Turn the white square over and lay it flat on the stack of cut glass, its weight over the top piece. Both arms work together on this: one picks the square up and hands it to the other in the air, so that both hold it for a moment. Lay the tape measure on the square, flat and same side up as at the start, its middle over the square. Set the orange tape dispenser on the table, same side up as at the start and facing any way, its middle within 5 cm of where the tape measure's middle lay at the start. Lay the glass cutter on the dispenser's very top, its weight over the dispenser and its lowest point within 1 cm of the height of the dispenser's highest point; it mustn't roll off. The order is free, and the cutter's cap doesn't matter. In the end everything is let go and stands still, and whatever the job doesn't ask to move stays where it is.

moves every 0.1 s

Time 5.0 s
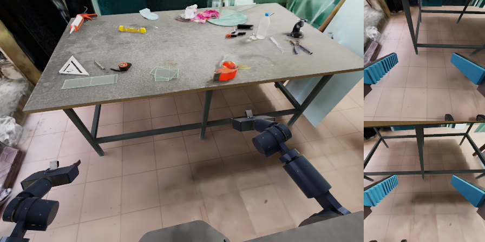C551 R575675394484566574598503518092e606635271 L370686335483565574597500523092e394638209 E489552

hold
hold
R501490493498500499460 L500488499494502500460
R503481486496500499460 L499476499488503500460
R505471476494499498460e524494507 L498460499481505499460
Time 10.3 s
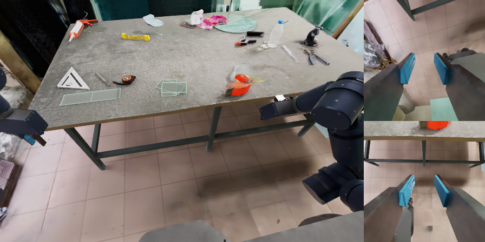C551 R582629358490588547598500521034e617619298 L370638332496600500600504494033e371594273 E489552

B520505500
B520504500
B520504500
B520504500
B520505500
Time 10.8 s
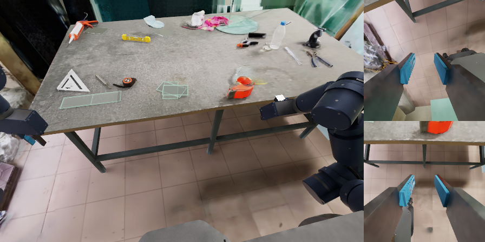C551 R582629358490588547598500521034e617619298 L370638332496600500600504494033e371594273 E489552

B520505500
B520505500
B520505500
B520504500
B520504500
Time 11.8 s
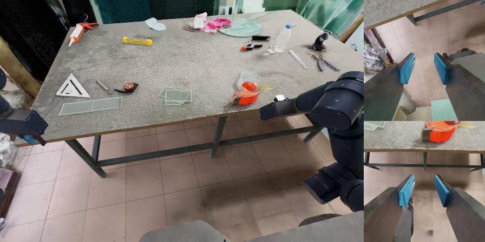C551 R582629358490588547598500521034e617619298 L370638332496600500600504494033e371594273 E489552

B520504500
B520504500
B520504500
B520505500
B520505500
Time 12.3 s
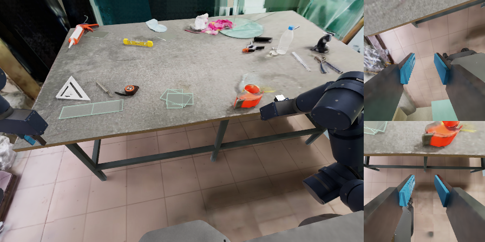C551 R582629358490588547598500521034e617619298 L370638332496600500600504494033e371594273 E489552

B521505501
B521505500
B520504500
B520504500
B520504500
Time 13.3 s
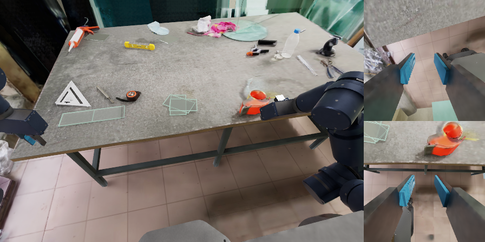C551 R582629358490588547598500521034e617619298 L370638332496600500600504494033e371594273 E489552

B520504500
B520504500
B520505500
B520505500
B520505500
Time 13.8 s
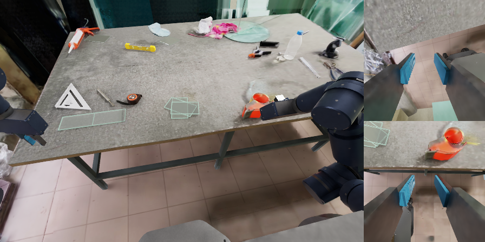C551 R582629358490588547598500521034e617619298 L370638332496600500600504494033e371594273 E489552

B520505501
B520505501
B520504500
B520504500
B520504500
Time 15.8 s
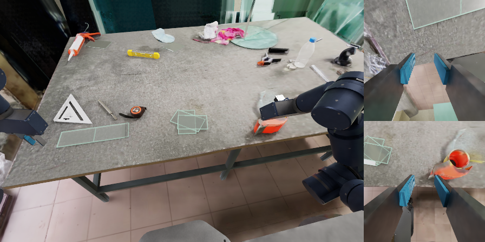C551 R582629358490588547598500521034e617619298 L370638332496600500600504494033e371594273 E489552

B520505500
B520505500
B520505500
B520504500
B520504500
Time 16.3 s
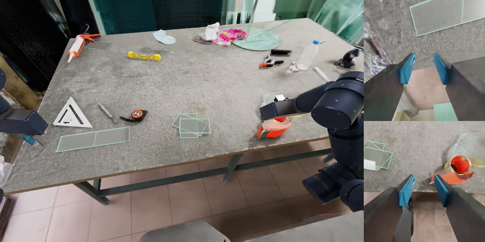C551 R582629358490588547598500521034e617619298 L370638332496600500600504494033e371594273 E489552

B520504500
B520505500
B520505500
B520505500
B520505500
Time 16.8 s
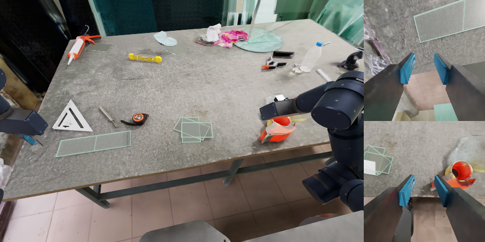C551 R582629358490588547598500521034e617619298 L370638332496600500600504494033e371594273 E489552

B520504500
B520504500
B520504500
B520505500
B520505500
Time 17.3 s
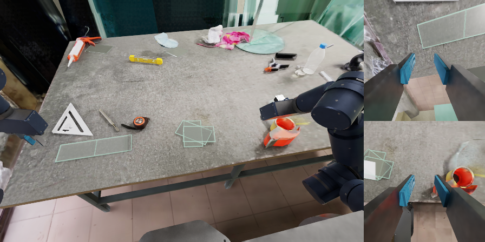C551 R582629358490588547598500521034e617619298 L370638332496600500600504494033e371594273 E489552

B520505500
B520505500
B520504500
B520504500
B520504500
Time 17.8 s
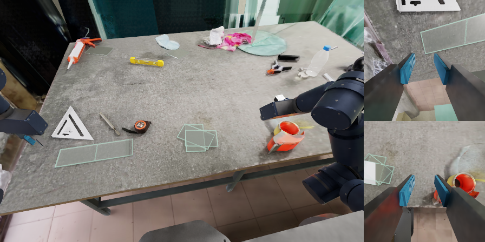C551 R582629358490588547598500521034e617619298 L370638332496600500600504494033e371594273 E489552

B520505500
B520505500
B521505500
B521505500
B521504500
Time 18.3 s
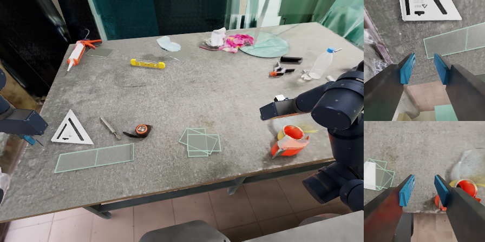C551 R582629358490588547598500521034e617619298 L370638332496600500600504494033e371594273 E489552

B520504500
B520504500
B520505501
B520505500
B520505500
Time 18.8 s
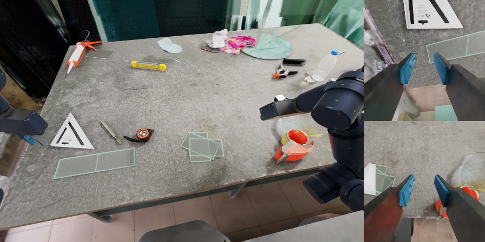C551 R582629358490588547598500521034e617619298 L370638332496600500600504494033e371594273 E489552

B520505500
B520504500
B520504500
B520504500
B520505500
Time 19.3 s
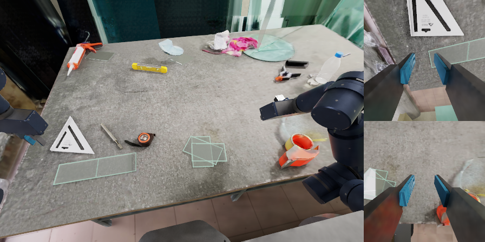C551 R582629358490588547598500521034e617619298 L370638332496600500600504494033e371594273 E489552

B520505500
B520505500
B520505500
B520504500
B520504500
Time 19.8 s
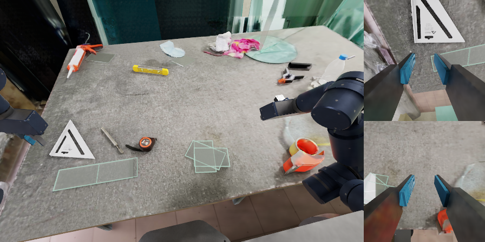C551 R582629358490588547598500521034e617619298 L370638332496600500600504494033e371594273 E489552

B520504500
B520505501
B520505500
B520505500
B520505500
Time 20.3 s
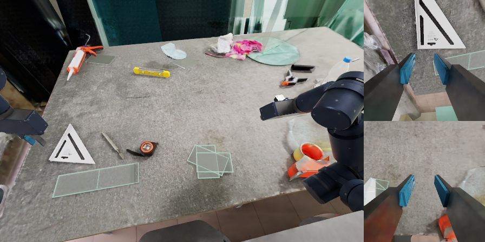C551 R582629358490588547598500521034e617619298 L370638332496600500600504494033e371594273 E489552

B520504500
B520504500
B520504500
B520505500
B515504500
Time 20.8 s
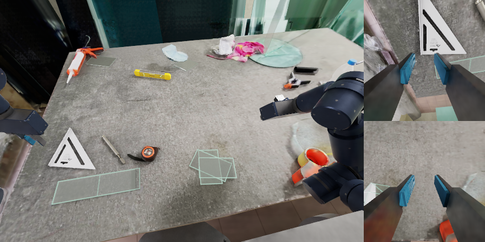C551 R582629358490588547598500521034e617619298 L370638332496600500600504494033e371594272 E489552

B510503500
B506502500
hold
hold
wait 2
L497515509500499499500
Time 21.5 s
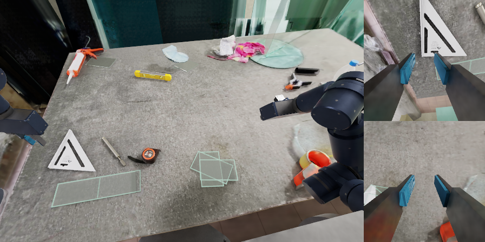C551 R582629358490588547598500521034e617619298 L370638332496600500600504494033e371594272 E489552

L495530517
L495533519
L494533519500499500500
L497518511
L500502503
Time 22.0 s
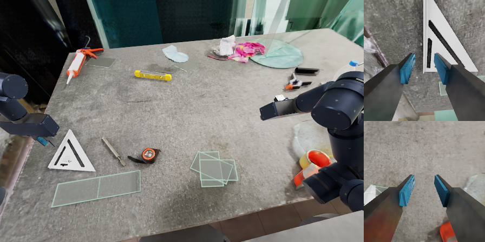C551 R582629358490588547598500521034e617619298 L367653340497600500600503496033e372593274 E489552

hold
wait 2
L500515500500501502500
L499530499500502503500
L499532498
L499530499
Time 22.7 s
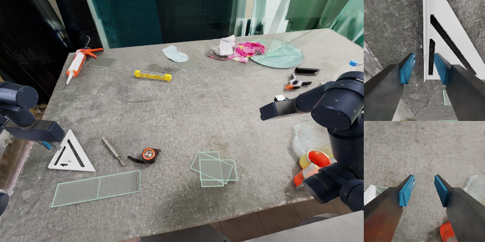C551 R582629358490588547598500521034e617619298 L367663340494600501600506494033e373597272 E489552

L499520500500500501481
L499510500500500501481
L500504500500500500481
L500501500500500500485
hold
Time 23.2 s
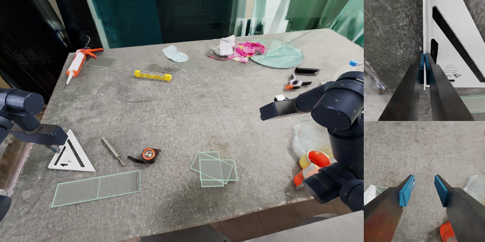C551 R582629358490588547598500521034e616618299 L366667341494600501600506495003e374598272 E489552

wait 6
R493499499496501503500 L504482499500499498498
R485498497493502506500 L507465499499498497498
R472495494488504512500 L529464490494491488498
R462494492483505516500e481486520 L550468480490485478498
R454493491480505519500e483484520 L557470479489484475498
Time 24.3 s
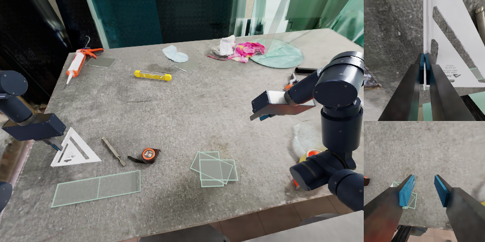C551 R571628355477592531597519513034e609615305 L378654336512599493599488507003e376594275 E489552

R452492490478506520500 L558472479489484476498
R451492490478506520500 L557472484490484476498
R451492490478506521500e487495506 L555472488489484475498
R450492489477506521500e493498502 L555471493489484475498
R452491490478506520500 L553472498490484475498
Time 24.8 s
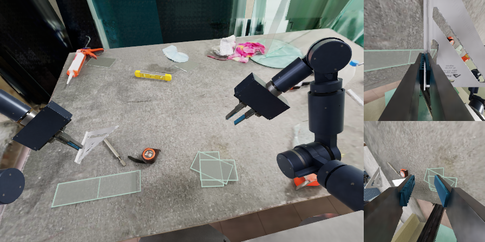C551 R545624349445583497583554484034e599612309 L409639328559579486576451544003e383595276 E489552

R451491490478507521500 L550472505489484475498
R451491490478507521500 L548472509489485476498
R452492489478506521500e485512487 L549471506490484475498
R452492490478506521500e484514483 L550471503489483475498e531530484
R452492490478507521500 L552473498489484475498e542535478
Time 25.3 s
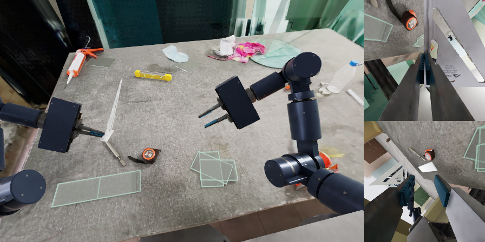C551 R516619343414545477549567445034e588618302 L439621331593536500524438575003e398605272 E489552

R451491490477507521500 L553473494490484475498
R449491490478506520500 L550475493490485477498
R449492490479506519500 L546477492491487479498
R452494490484505515500 L531483495494490485498e536516473
R455496490489503510500 L521490497496494490498e518514477
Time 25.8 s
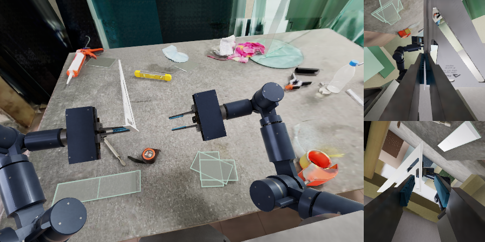C551 R491615338403507478523555419034e575624289 L460610329598503520485449584003e424616259 E489552

R459498491494502505500 L510496498498498495498
R462499491 L503498499
R480499495e498498499
R495500499e505500502 Le494505496
Le494505496
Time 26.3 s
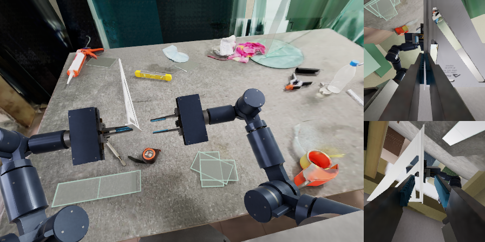C551 R476614334402502479519551416034e569624285 L463609329598499521481451585003e425618256 E489552

hold
hold
hold
hold
hold
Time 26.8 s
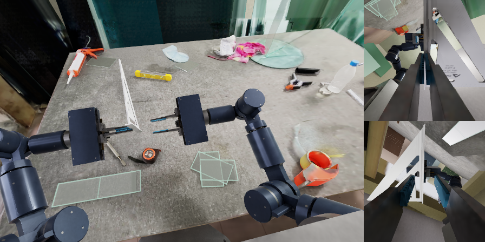C551 R476615334402502479519551416034e568624285 L463609329598499521481451585003e425619256 E489552

hold
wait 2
R488499498499499500500
R475498497497498500500
R473498496
R475499496
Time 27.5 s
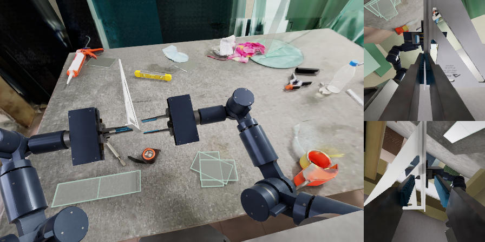C551 R468614334403501478520549415034e565621286 L463609329598499521481451585003e424619256 E489552

R483499496500500500481e502499502
R490499497500500500481e507501503
R496501499500500500480
R499500500500500500484
hold
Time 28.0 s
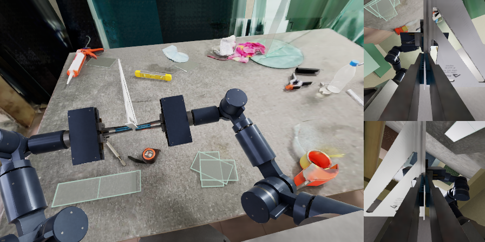C551 R463614333403501477520549415003e565621287 L462609329598499522480451585003e424619256 E489552

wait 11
L500500500500500500528
L500500500500500500528
L500500500500499500514
hold
hold
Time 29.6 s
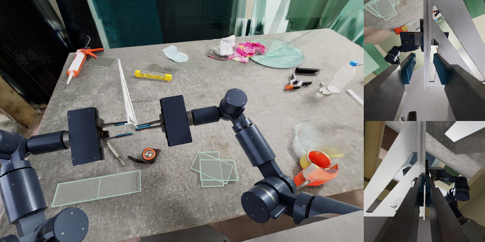C551 R463614333403501477520549415003e566621287 L462608329597499523480451585030e423619255 E489552

hold
L484500497
L469500494
R507504497499502496499 L458501484499500504500
R514508495499503492499 L451500475499500507500e461512493
R525516490498505485499e524516486 L455501466498500512500e460514488
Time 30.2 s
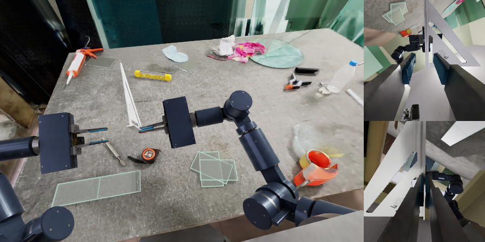C551 R466616332402506480521546414003e567623284 L446608322597504522482451585030e413622255 E489552

R535523486497508478499e531519483 L459502459497500516500
R543528484497509474499 L461502458497500516500
R547530482497510473499 L461502458497500516500e454508483
R548529482497510472499 L462502458498500516500e445507478
R548529483496510471499 L462503458497500516500
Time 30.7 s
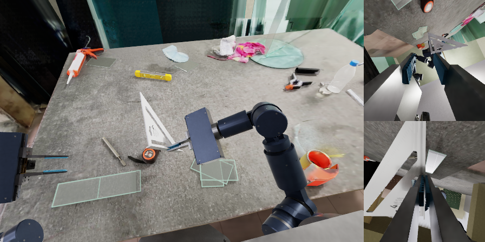C551 R492632322417556495523526406003e580630277 L423609297591536520498454589030e389626246 E489552

R548528483497509472499 L469501466498500513500
R549528483497509472499 L477501475499500510500e458497478
R549528482496510472499 L488501488499500505500e464499476
R549527482496510472499 L497501497
R548526482496510472499
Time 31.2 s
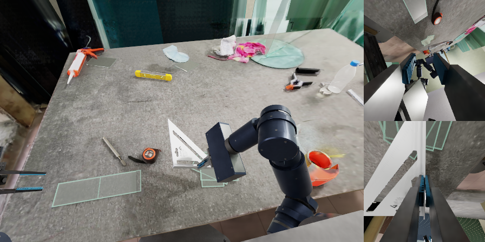C551 R519647312458591502514509401003e581630279 L414610288586548519504456590030e374625239 E489552

R548526482496509472499 Le484499485
R545524483496508474499 Le479498481
R541521484497508476499e504499503
R529515489498506483499e508499505
R520510493499503489499 Le484497487
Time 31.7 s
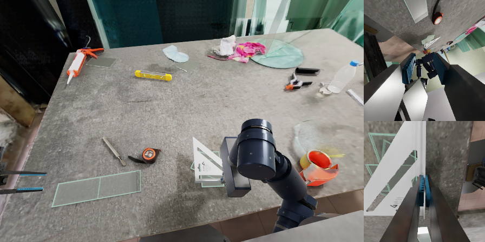C551 R538657305496600501502501400003e581629280 L415610288586547519504457590030e370625235 E489552

R509504497499502495499 Le484497486
R502500500
hold
hold
hold
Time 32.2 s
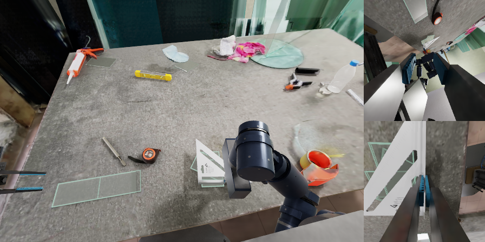C551 R541658304501600500500500400003e583628282 L414610288586547519503457590030e367624233 E489552

hold
hold
hold
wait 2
R499507500
R498514501501501500499
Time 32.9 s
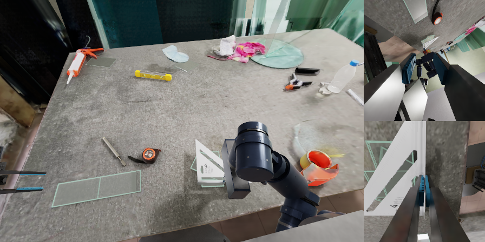C551 R540660304500600500500500400003e584629282 L414610288586547519503457590030e367624232 E489552

R500514500
R500512500e514501503
R500511500e514499506
R501508500
R500506500
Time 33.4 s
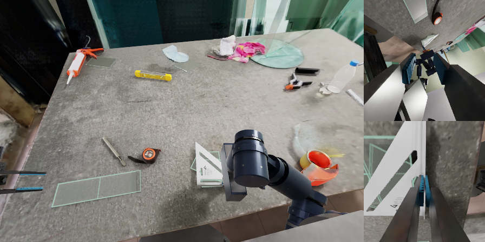C551 R540665304501600501499501400003e589629282 L414610288586547519504457590030e367624232 E489552

R500505500
R500502500500500500521e507498505
R500500500500500500521e505498506
R501500500500500500508
hold
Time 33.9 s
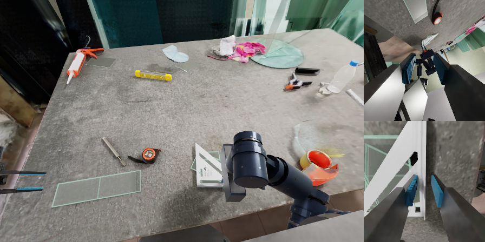C551 R541667304501600501499501400024e590629284 L414610288586547519504457590030e367624232 E489552

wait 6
R499482500
R498465501
R476470511501501505540
R455479520501502510540e481483522
R447488524501503512540e486484521
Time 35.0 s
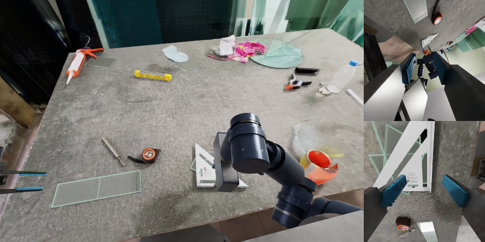C551 R531655308494600502497501400063e582624290 L414610288586547519503457590030e367624232 E489552

R444496526501503512530
R444499526501503512515
R444498526502504512500
R443497526502504512500
R443498526501503512500
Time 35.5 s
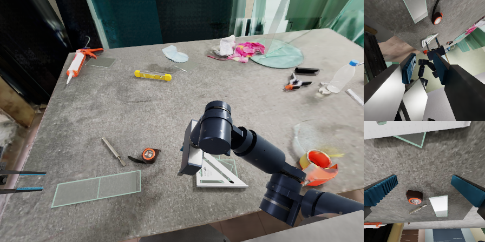C551 R497654323469595505489502401092e573618295 L414610288586547519503457590030e367624232 E489552

R444498525501503512500
R446498525501503512500
R457497519502502510500
R469498514501502507500
R485499507
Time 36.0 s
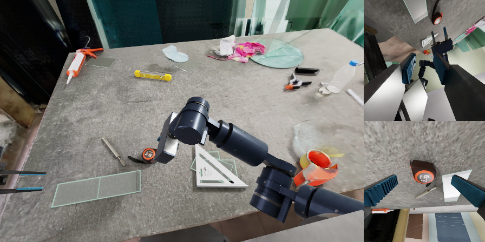C551 R474654334454588508485501401092e565613296 L414610288586547519503457590030e367624232 E489552

R497499502
hold
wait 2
R495509499500499500500
R490518500
R489519500500499500500
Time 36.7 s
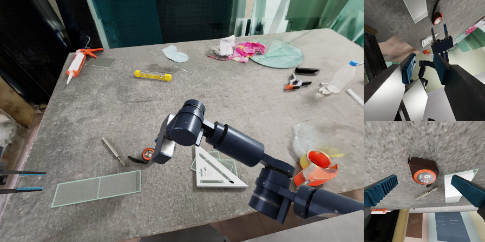C551 R471658334453588508485501401093e564612295 L414610288586547519503457590030e367624232 E489552

R490519500
R490519501e499496503
R490518502e499494505
R493511502500499500490
R495507501500499500490
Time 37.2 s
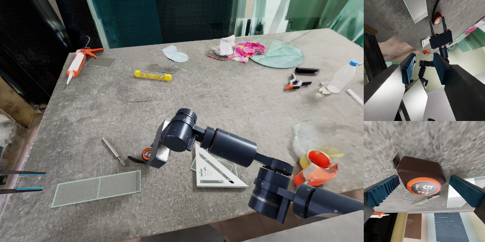C551 R466667335453588507487501401085e562611296 L414610288586547519503457590030e367624232 E488552

R498504500500500500460
R500500500500500500460
R500500500500500500460
R500500500500500500460
R500500500500500500460
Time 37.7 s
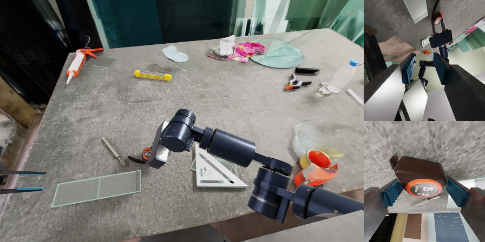C551 R466668335453588507487501401061e562610296 L414610288586547519503457590030e367624232 E488552

R500499500500500500460
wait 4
R502485500
R504471499
R524475494500499501490
R545487488500497500490
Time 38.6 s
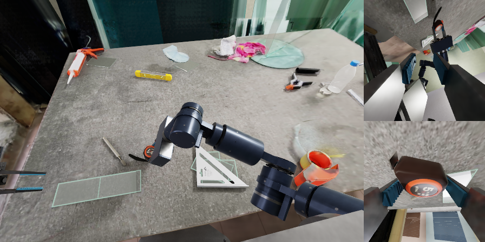C551 R473658332452588506489501401061e568613297 L414610288586547519503457590030e367624232 E489552

R553494486
R554498487500498500490
R554499487500497500490
R554498486500497499490
R555498486500497499490
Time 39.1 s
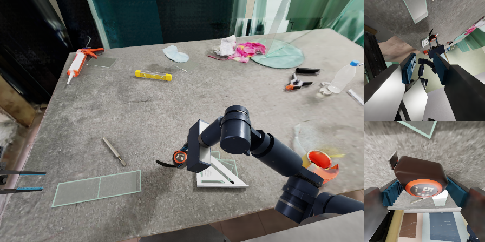C551 R502656325453588504494501400061e589624293 L414610288586547519504457590030e367624232 E489552

R554498486499497500490
R552498486499497500490
R551498487500498500490e532510481
R540498489500498500490e523508482
R528499492
